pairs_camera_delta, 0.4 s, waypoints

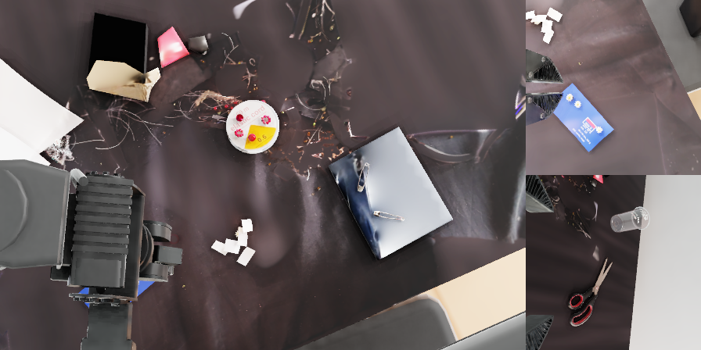R 290 -168 686, -47 -51 72, 82 -56 14, 108. L -127 100 798, 0 21 98, -100 -4 1, 13. Camera 850, 0 -21 -98

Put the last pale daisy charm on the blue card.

L: position x=+32 y=-26 z=+1 rotation rx=+0.1 ry=-5.6 rz=-25.6 grip=+1
